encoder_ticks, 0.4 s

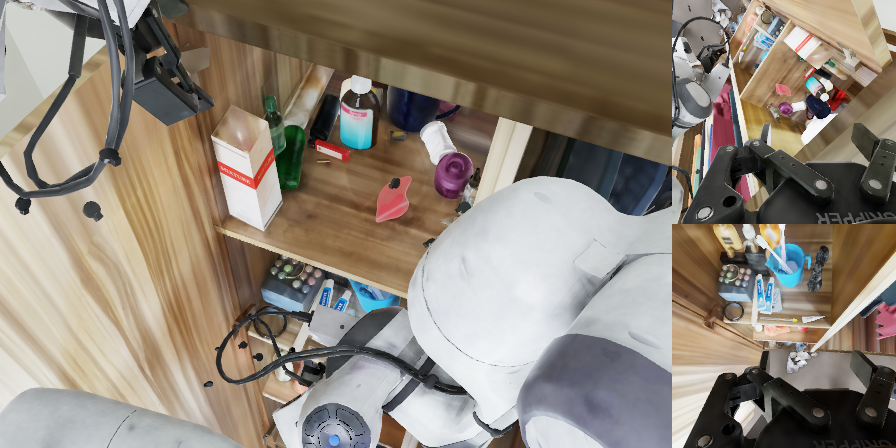R joints 42 5 11 -159 -101 155 -24, 249 58 -78, 52 4 -85, -9 -99 -10, 88. L joints -3 -63 5 -131 -6 95 62, 282 220 468, 45 -18 -88, 82 47 32, 88. Camera -105 6 835, 56 13 -82, 22 -98 0
2522,2101,2177,238,894,3815,1779,88,2014,1333,2106,562,1980,3131,2758,88

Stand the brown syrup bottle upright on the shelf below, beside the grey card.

2312,1964,2338,311,828,3820,1834,88,2014,1333,2106,562,1980,3131,2758,88
